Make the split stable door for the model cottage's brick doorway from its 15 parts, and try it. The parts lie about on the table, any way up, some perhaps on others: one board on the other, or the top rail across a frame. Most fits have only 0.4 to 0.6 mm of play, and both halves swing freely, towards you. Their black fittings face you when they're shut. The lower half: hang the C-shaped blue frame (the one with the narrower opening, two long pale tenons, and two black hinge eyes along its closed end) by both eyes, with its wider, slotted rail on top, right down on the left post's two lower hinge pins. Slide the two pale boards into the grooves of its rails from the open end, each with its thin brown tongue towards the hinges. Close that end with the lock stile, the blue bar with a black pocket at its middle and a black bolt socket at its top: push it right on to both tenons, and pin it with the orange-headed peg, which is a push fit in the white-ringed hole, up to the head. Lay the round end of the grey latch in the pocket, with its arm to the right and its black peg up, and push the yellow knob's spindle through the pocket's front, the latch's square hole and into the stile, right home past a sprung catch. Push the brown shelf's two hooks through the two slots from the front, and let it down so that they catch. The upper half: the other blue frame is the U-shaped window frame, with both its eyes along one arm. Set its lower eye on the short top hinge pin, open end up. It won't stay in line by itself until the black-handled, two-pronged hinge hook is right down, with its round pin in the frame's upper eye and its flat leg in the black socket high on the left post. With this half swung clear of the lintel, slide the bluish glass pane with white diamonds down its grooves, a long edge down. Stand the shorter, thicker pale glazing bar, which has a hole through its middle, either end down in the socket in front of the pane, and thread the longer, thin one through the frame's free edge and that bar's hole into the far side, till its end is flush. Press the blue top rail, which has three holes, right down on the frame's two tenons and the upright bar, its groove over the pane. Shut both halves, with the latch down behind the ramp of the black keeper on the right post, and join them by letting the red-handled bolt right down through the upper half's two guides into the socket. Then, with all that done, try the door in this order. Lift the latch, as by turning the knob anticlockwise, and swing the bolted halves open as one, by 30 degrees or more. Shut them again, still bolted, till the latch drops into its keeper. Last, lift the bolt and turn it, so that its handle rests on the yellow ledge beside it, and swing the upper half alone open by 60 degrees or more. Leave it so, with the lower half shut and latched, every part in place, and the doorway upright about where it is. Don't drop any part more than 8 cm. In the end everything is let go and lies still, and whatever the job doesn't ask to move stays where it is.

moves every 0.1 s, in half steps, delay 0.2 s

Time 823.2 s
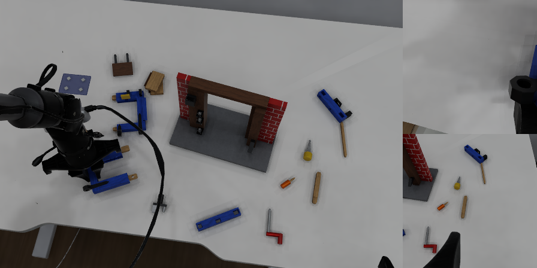C567 R571645262504561579599508488100 L441712316505599485594501533014

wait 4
R506488531503506506500 L500478502
R513476565504514512500 L500456500
R507468606509516519500 L520452495501522490490
R502464631513516520500 L539462491501544480490
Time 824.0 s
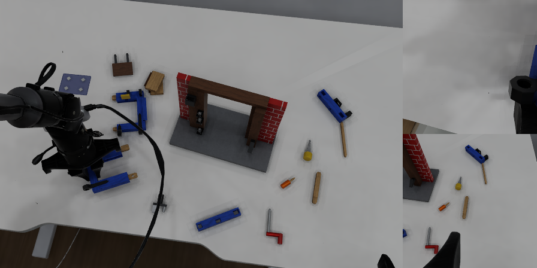C567 R571645264504561579599511487100 L441710316505599485594500533014

R477470639515508522500 L555476488506564471490
R459480639515502522500 L563482487507572465490
R431494627513494524460 L565484489511572464490
R413504615512488525460 L565486489515572464490
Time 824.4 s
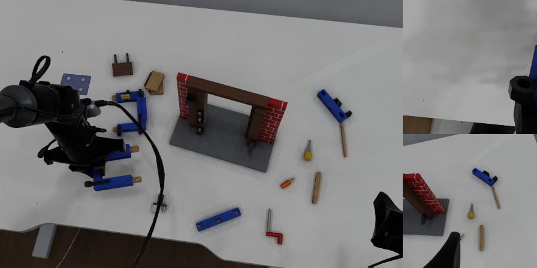C567 R569641284502559581595524481100 L446704315511598485599490510014

R394516595508482527460 L565484491519572463490
R384526581504476528464 L564484493521572463490
R373536562498472531477 L562484493525570464490
R369542546494470531492 L560484494528568466490
